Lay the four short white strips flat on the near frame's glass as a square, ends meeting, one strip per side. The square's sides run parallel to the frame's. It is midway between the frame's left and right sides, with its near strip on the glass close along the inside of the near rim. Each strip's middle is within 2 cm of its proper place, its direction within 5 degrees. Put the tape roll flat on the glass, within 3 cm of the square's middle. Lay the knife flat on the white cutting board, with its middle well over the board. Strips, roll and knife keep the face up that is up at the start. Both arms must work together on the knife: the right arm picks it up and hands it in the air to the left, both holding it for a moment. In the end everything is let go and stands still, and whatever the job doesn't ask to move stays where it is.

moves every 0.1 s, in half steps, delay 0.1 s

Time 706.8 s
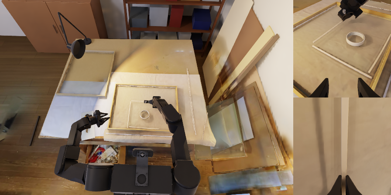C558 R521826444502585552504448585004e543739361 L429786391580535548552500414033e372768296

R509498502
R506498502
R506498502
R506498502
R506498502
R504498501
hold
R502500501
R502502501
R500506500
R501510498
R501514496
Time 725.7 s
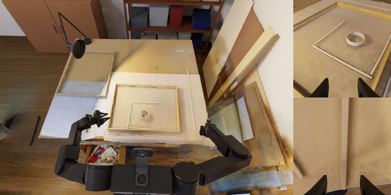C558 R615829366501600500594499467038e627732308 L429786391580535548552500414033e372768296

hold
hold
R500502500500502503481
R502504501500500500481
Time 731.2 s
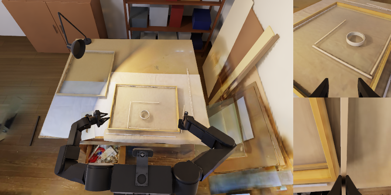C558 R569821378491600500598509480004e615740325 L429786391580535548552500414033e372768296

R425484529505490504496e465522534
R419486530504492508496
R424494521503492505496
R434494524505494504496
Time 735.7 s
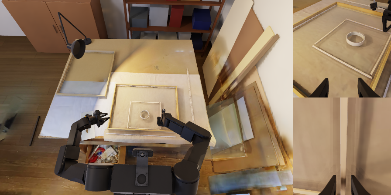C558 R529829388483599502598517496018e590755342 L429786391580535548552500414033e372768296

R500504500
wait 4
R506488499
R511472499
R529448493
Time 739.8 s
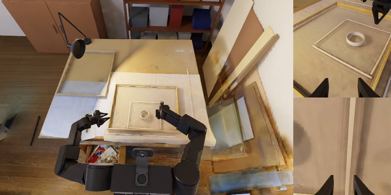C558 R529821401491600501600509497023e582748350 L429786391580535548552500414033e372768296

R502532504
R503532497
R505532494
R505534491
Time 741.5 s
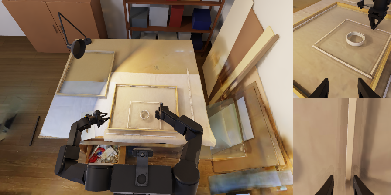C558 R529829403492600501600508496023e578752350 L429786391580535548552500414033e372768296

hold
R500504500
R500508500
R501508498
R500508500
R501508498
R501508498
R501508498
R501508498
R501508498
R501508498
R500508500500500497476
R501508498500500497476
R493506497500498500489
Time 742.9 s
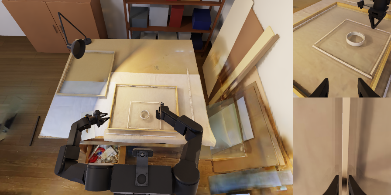C558 R530829403494600501600506495008e578752350 L429786391580535548552500414033e372768296

R489504494
R489504494
R489504494
R489502491
R488500490
R489498488
R486496486499498502496
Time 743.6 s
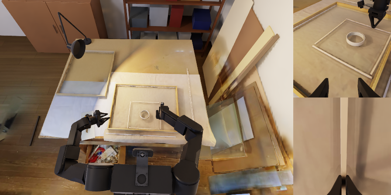C558 R530829403494600501600506495005e578752350 L429786391580535548552500414033e372768296

R489496488
R491496492
R494498495
R494498495
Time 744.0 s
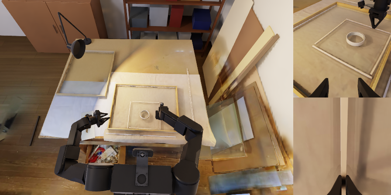C558 R529829402494600501600506495005e578752350 L429786391580535548552500414033e372768296

R494498495
R494498495
R495498496
hold
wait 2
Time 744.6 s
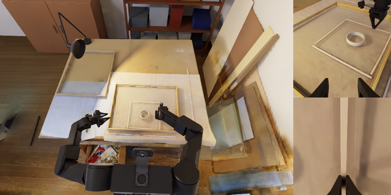C558 R528829402493600501600507496005e578752350 L429786391580535548552500414033e372768296

hold
R503502500
R501504498
R501504498500500500516
R501504498500500500516
R500502500500500500513
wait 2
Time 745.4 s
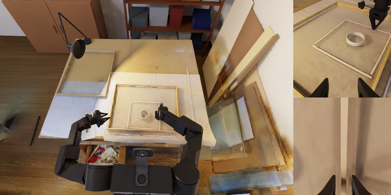C558 R528829402493600501600507496019e578752350 L429786391580535548552500414033e372768296

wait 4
R504486501
R506470499
R513448490
R527432486503500503500
R540426479505500507500
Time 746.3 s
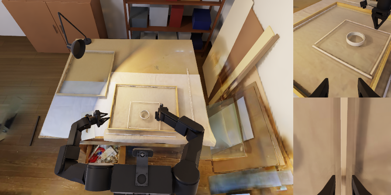C558 R529826398493600499600507495019e581751349 L429786391580535548552500414033e372768296

R543430468505500507500
R542436457504498508500
R538436456504498508500
R538436456504500508500
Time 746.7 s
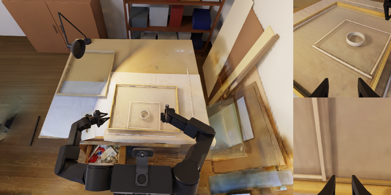C558 R539816390491600499599509495019e595746343 L429786391580535548552500414033e372768296

R538438456504498508500
R522456476503498505500
R505476494
R491484505
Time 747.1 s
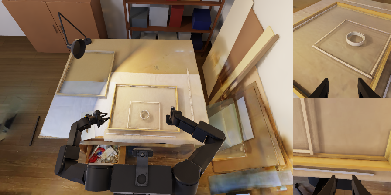C558 R546809382488599500599512495019e605742336 L429786391580535548552500414033e372768296

R489486507
R491486508
R491486508
R492486507
R492488507
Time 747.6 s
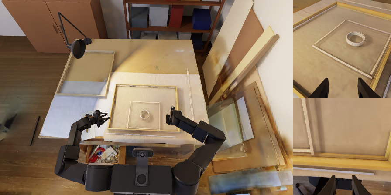C558 R546809382488599500599512495019e605742336 L429786391580535548552500414033e372768296

R496492505
hold
hold
hold
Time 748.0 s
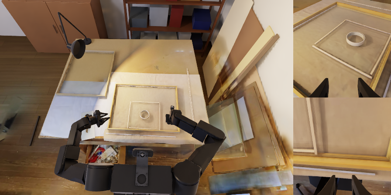C558 R545808383487599501599513495019e605742336 L429786391580535548552500414033e372768296

hold
hold
hold
hold
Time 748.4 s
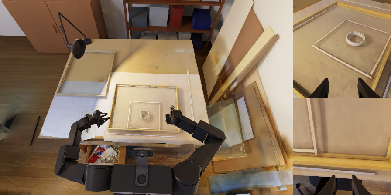C558 R545807383487599501599513495019e605742336 L429786391580535548552500414033e372768296

hold
hold
hold
hold
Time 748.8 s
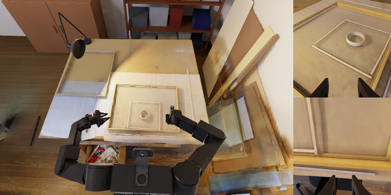C558 R545807383487599501599513495019e605742336 L429786391580535548552500414033e372768296

hold
hold
hold
hold
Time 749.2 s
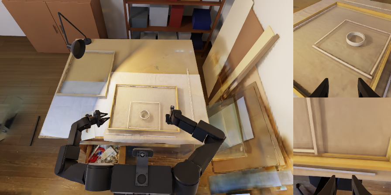C558 R545807383487599501599513495019e605742336 L429786391580535548552500414033e372768296

done
